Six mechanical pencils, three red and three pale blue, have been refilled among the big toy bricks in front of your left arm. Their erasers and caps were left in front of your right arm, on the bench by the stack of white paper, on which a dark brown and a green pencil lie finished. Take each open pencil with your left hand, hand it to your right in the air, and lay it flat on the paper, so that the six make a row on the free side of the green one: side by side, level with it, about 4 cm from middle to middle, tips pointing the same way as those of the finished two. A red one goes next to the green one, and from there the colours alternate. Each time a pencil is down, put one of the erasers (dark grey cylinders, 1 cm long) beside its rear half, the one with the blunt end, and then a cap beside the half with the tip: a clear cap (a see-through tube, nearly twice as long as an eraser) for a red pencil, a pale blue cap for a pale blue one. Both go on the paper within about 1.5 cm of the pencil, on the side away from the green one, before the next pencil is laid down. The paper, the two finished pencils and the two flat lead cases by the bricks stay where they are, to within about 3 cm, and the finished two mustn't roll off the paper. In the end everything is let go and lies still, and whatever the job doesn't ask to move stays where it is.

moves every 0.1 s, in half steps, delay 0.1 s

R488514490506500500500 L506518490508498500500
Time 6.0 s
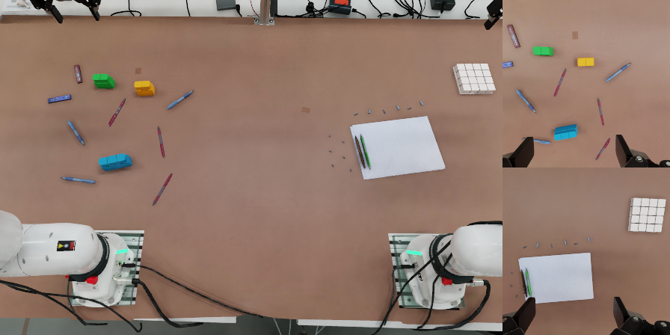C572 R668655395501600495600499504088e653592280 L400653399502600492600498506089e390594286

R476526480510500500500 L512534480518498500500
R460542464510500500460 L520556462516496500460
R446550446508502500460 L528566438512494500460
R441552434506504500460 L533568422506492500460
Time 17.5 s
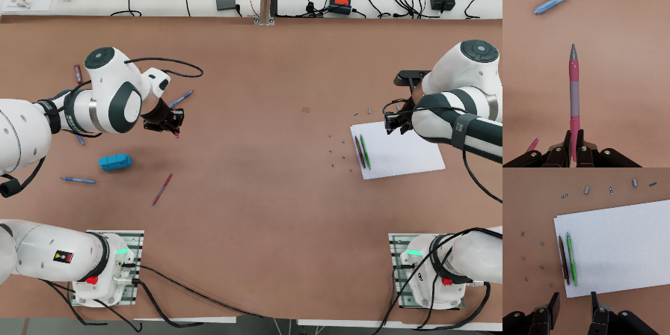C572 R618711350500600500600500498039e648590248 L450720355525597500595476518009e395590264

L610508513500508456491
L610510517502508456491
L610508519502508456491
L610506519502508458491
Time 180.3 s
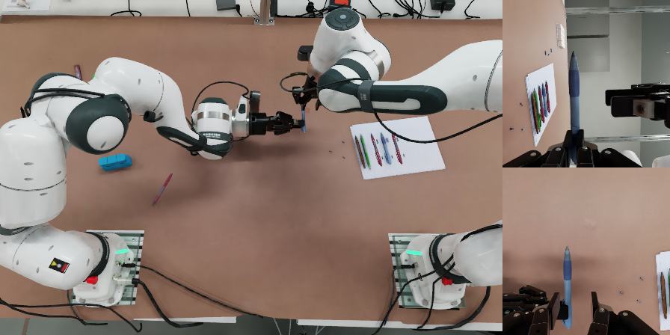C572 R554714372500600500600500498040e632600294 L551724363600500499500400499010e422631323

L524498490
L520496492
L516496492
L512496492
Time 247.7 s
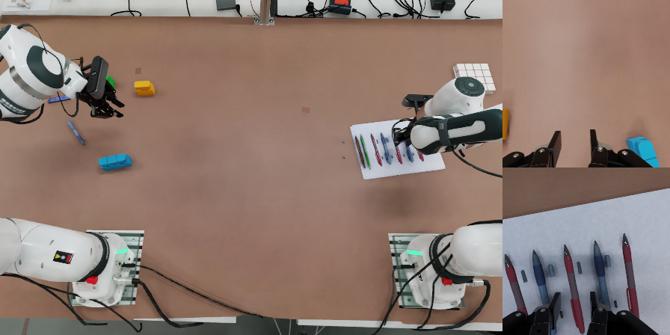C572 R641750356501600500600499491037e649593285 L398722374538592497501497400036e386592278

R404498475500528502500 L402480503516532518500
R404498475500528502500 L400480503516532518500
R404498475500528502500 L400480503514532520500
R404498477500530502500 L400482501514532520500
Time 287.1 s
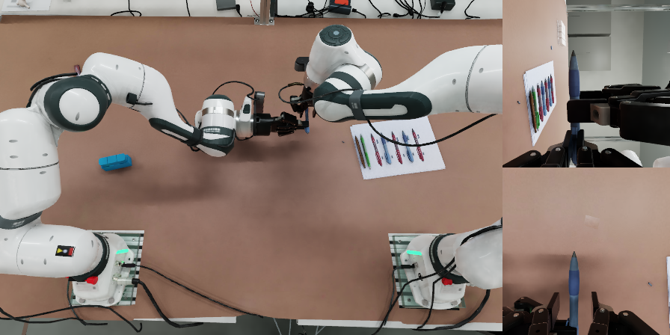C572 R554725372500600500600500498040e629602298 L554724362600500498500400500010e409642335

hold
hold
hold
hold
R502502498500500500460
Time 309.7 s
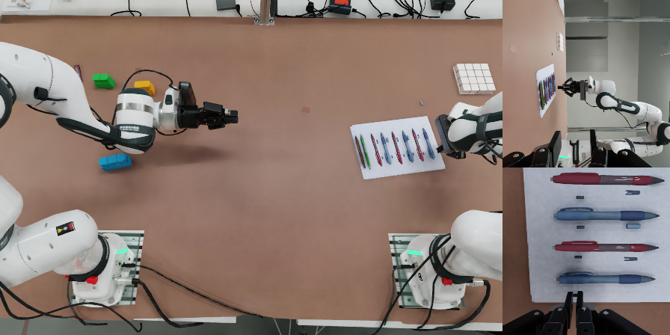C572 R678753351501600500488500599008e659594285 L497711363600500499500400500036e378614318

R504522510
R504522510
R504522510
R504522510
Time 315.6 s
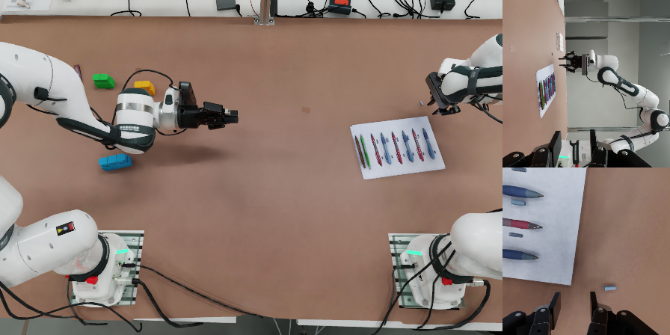C572 R677750393502600501474499597037e664604305 L497711363600500499500400500036e378614318

R496516562496488504500
R496522546496490504500
R494520534496490504500
R494520522496492504500
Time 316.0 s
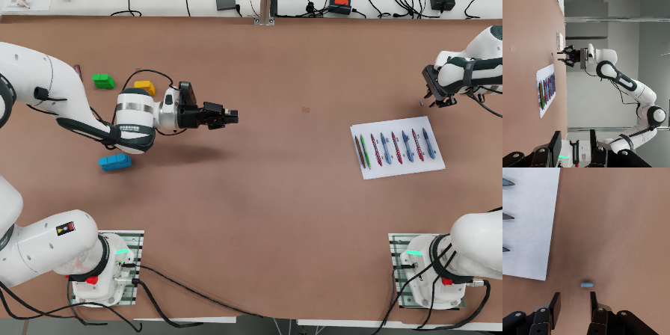C572 R677752401501600501472499596037e666609310 L497711363600500499500400500036e378614318

R494518516496492502500
R494512514498492502500
R494510514498494502500
R496510514500494502500
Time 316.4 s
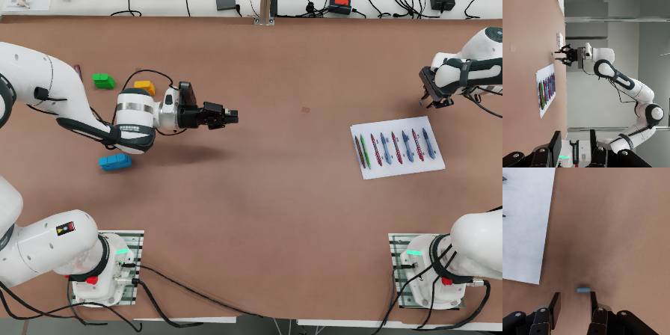C572 R677755401501600500470500595037e666611313 L497711363600500499500400500036e378614318

R498508514
R498508516
R500506516
R500502516
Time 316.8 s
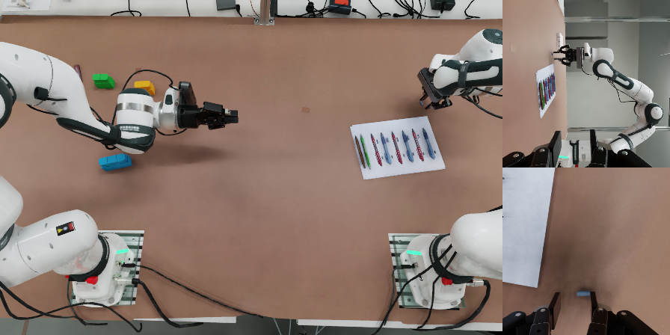C572 R677757401501600500470501595037e667612313 L497711363600500499500400500036e378614318

R500500516
R500500516
R500500514
R500500512
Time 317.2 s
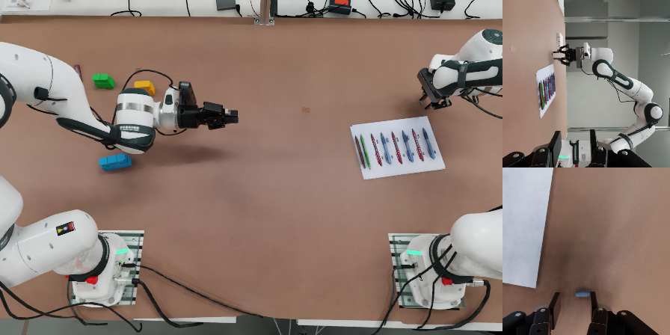C572 R677757402501600500470500595037e667612314 L497711363600500499500400500036e378614318

R498502508
R498502504
R498502504
R498502502
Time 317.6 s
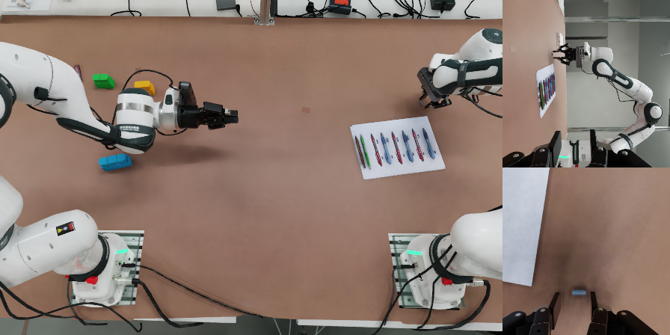C572 R677758403501600500469500595037e667613314 L497711363600500499500400500036e378614318

hold
R498502500
hold
hold
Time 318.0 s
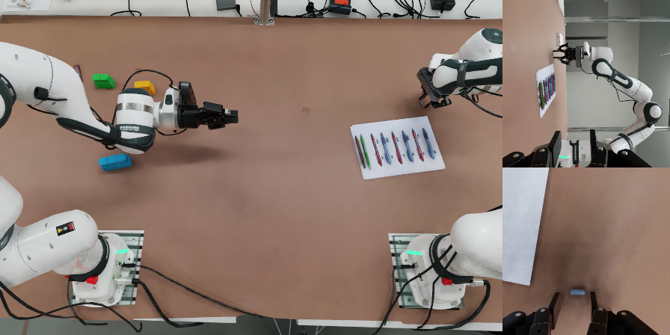C572 R677758403501600500468500595037e667613315 L497711363600500499500400500036e378614318

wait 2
R498500498498502502462
R498500498498502502462
R498500500500502502463
R498500500500502502481
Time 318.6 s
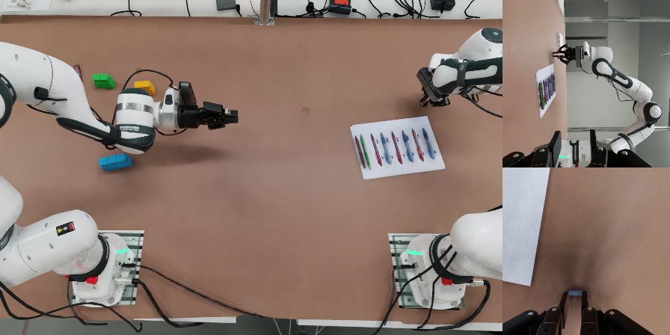C572 R677758403501600500468501595017e667614315 L497711363600500499500400500036e378614318

R498500500500502502485
R498500500500502502485
R498500500500502502485
hold
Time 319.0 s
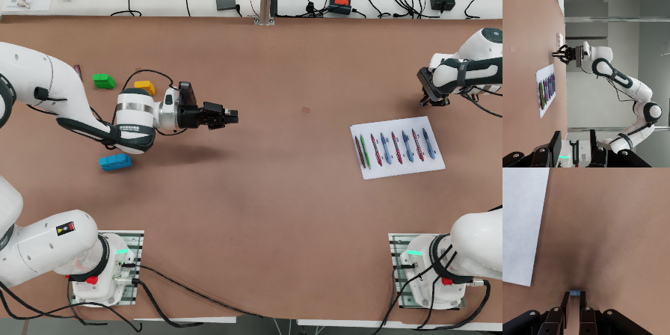C572 R677758403500600500468501595015e667614315 L497711363600500499500400500036e378614318

hold
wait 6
R500480500
R500460500
R502448478500504500490
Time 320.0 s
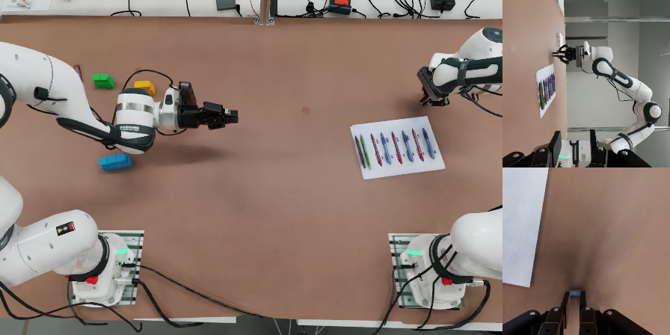C572 R676758403499600499469500595015e667613314 L497711363600500499500400500036e378614318

R502440454500508498490
R505448424500512498490
R503460398500514498490
R501472382500516498490
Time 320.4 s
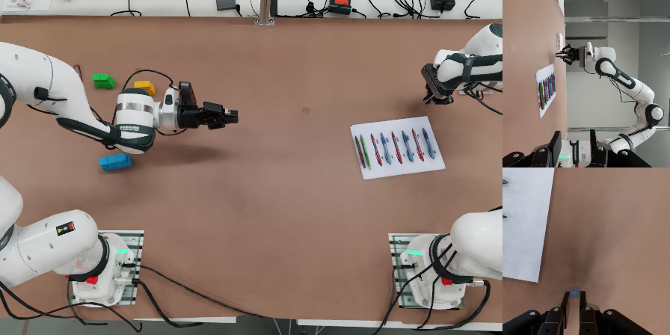C572 R677753401499600499471501596015e667610311 L497711363600500499500400500036e378614318

R499478378502518496490
R499480378504520496490
R497480380504520496490
R499478410504516496490
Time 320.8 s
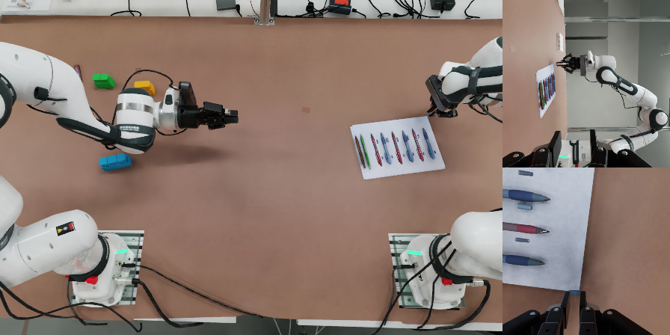C572 R677753386498600498477502597015e665604304 L497711363600500499500400500036e378614318

R501478418504516496490
R501480426506516496490
R501482432506514496490
R501490436504514496490
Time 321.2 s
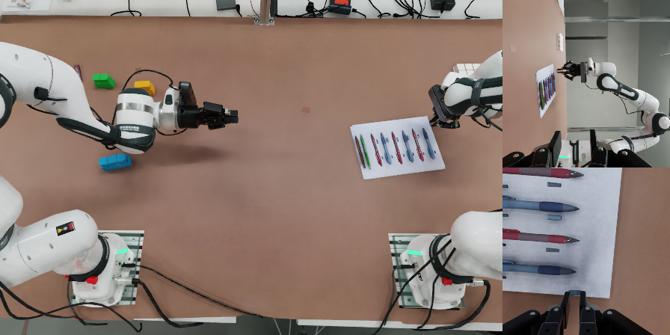C572 R677752377498600498482502598015e664601299 L497711363600500499500400500036e378614318

R500494444504512496490
R500492458504510496490
R500498470506510496490
R500500478506508496490
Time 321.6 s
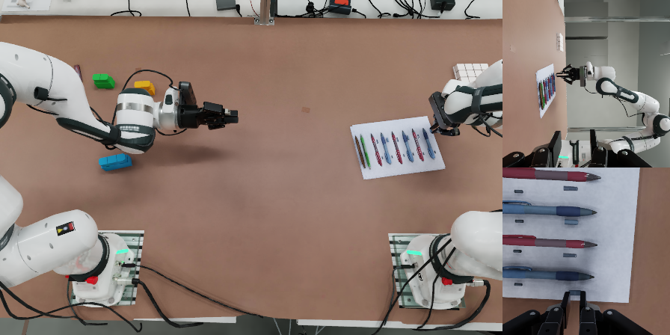C572 R677754371498600497484502599015e663599297 L497711363600500499500400500036e378614318

R502498482504508496490
R502500482504506496490
R502502486504506496490
R502504486504506496490
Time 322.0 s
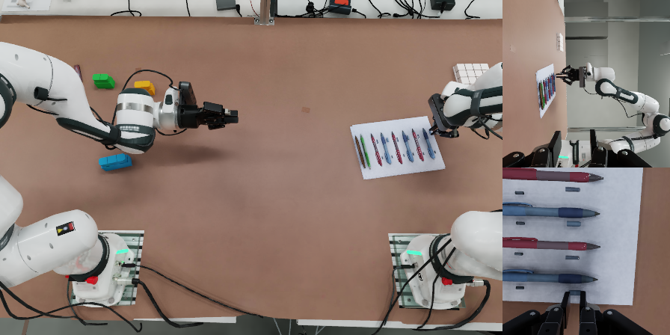C572 R676754370498600498485502599015e663599297 L497711363600500499500400500036e378614318

R502504486504506496490
R502504488504506496490
R502504488504506496490
R502504490502506496490
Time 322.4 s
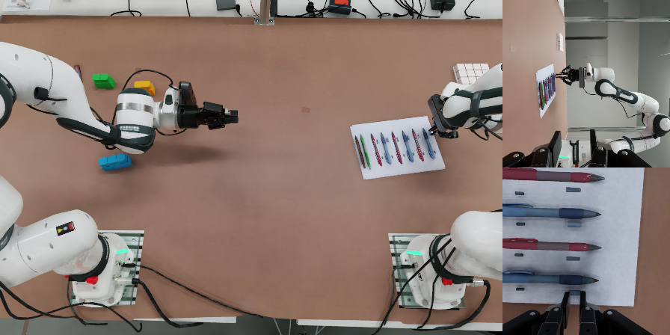C572 R676755370498600498485501599015e663599297 L497711363600500499500400500036e378614318

R502506490502506496490
R502506490502506496490
R502506490
R502504492
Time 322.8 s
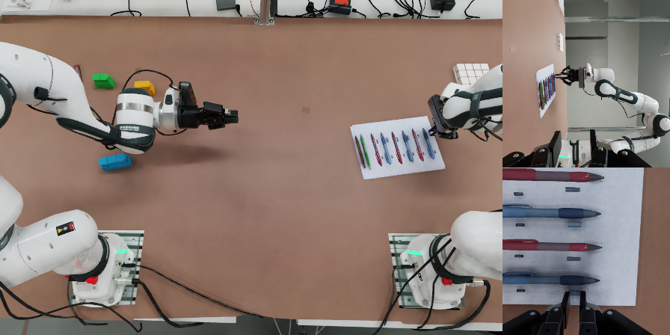C572 R676755369498600499487501599015e664599297 L497711363600500499500400500036e378614318

R502504494
R502504494
R502504494
R500504494
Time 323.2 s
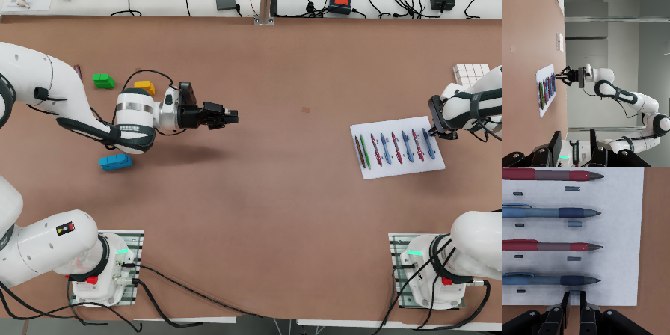C572 R676755369498600499488501599015e663599297 L497711363600500499500400500036e378614318

R500504496
hold
hold
hold
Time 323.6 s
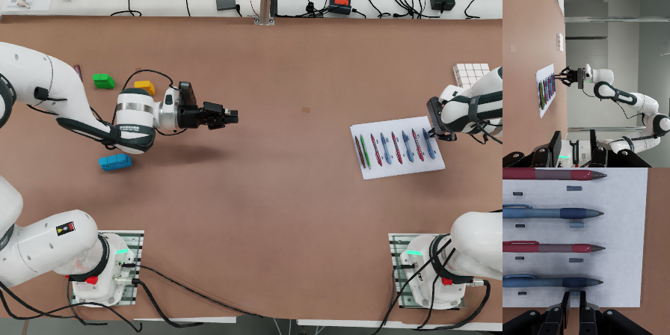C572 R676756368500600499488501599015e663599297 L497711363600500499500400500036e378614318

hold
hold
hold
R500500500500500500514
R500500500500500500507
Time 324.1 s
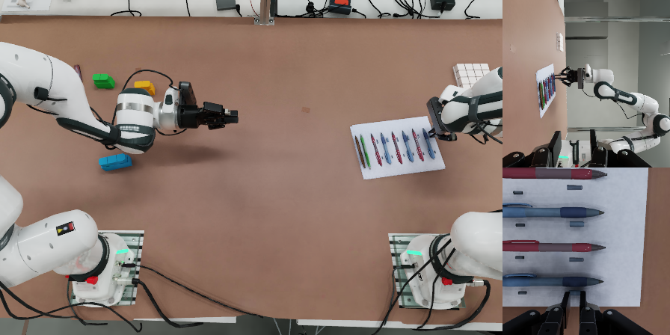C572 R676756368500600499488501599015e663599297 L497711363600500499500400500036e378614318

R500500500500500500507
hold
hold
hold
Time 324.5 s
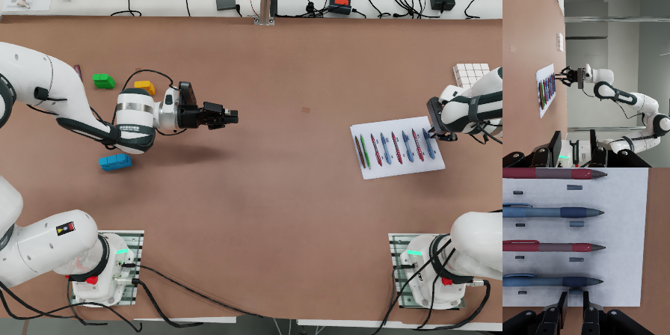C572 R676756368500600499488501599021e663599297 L497711363600500499500400500036e378614318

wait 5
R500480500
R500462500
R502436500500500500531
R504410500500500500531
R504392496500500500530
R504384494500500502516
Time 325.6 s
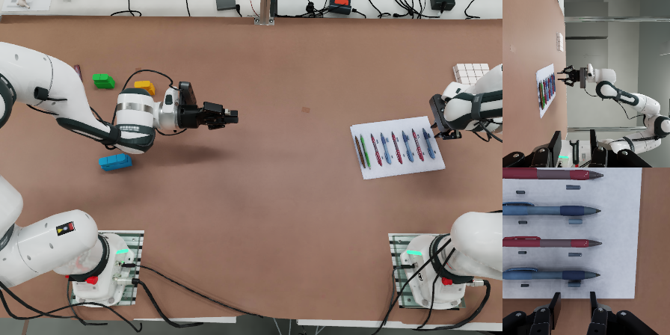C572 R678751369501600500488500599044e662597293 L497711363600500499500400500036e378614318

R502384492
R502388490
R500392490500496506500
R500394490500496506500
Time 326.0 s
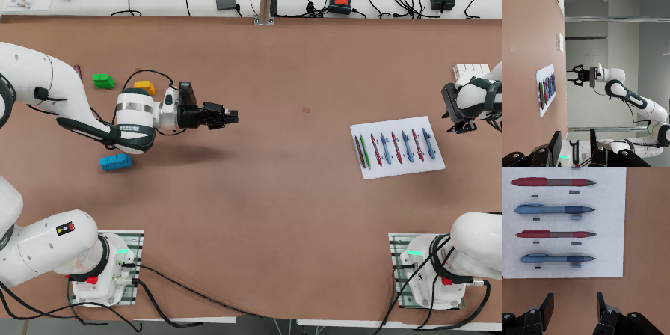C572 R680737369502600500489500599053e657593283 L497711363600500499500400500036e378614318

R500394492500496506500
R498394492500496506500
R498394494500496506500
R498396494500496508500
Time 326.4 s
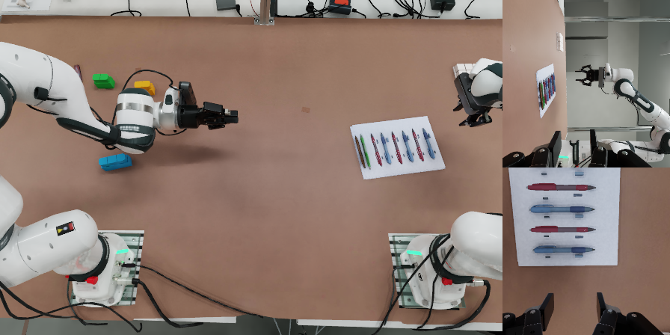C572 R681723369503600500489501599053e653590273 L497711363600500499500400500036e378614318

R498404494500496508500
R496414494500496508500
R494430494500496508500
R490442494500496510500
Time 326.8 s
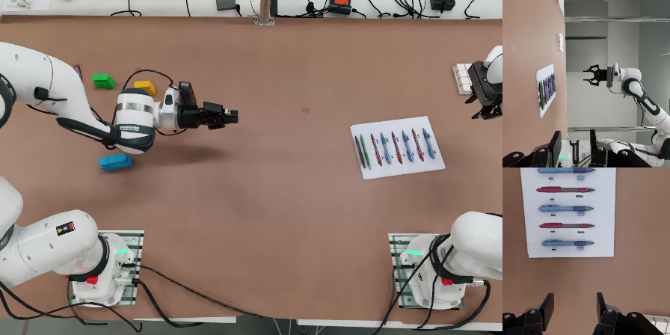C572 R683711369504600499490501599053e650589267 L497711363600500499500400500036e378614318

R488458496502496510500
R486470496502496510500
R486478496500496510500
R484482494500494510500
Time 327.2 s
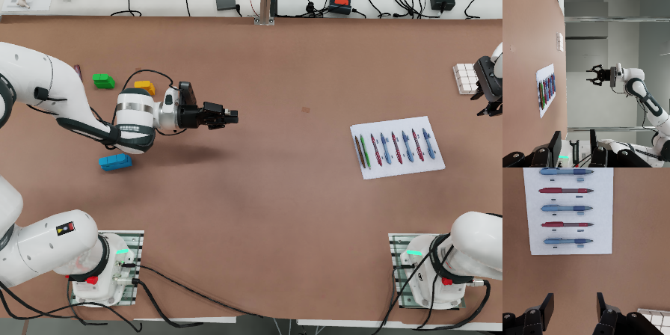C572 R683707369504600500490501599053e650589265 L497711363600500499500400500036e378614318

R484482494500494510500
R486482496500494510500
R488482496500496508500
R494486498
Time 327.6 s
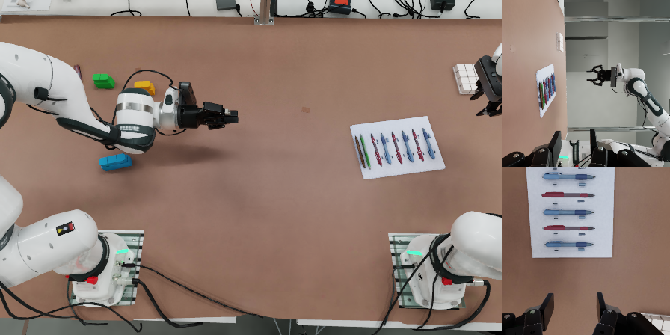C572 R682707369501600499489501599053e649589264 L497711363600500499500400500036e378614318

R496492498
hold
hold
R500504500
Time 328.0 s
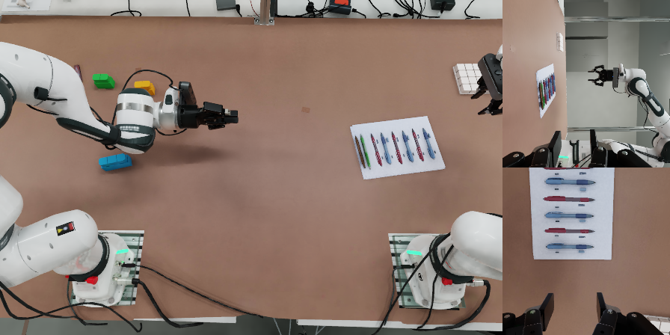C572 R682705368499600499488500599053e649589263 L497711363600500499500400500036e378614318

R500504500
R500504500
R500504500
R500504500
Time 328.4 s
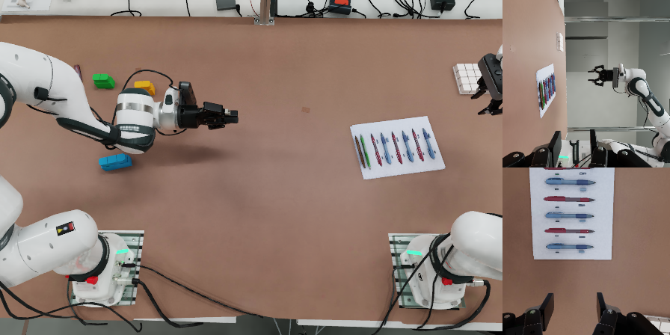C572 R682705368499600499488500599053e649589263 L497711363600500499500400500036e378614318

R500504500
R500504500
R500504500
R500504500
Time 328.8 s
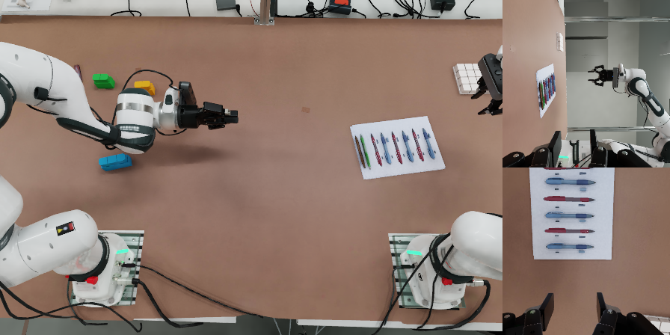C572 R682705368499600499488500599053e649589263 L497711363600500499500400500036e378614318

R498504500
hold
hold
hold
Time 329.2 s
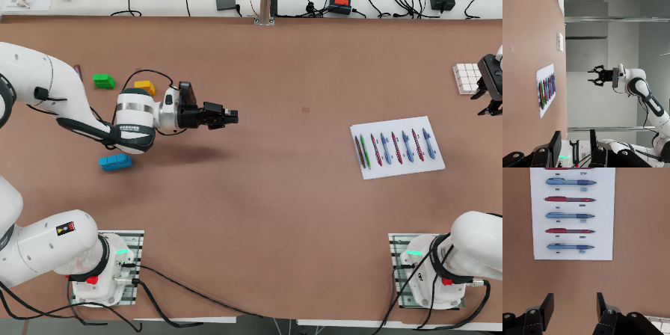C572 R681705368499600499488501599053e649589263 L497711363600500499500400500036e378614318

done
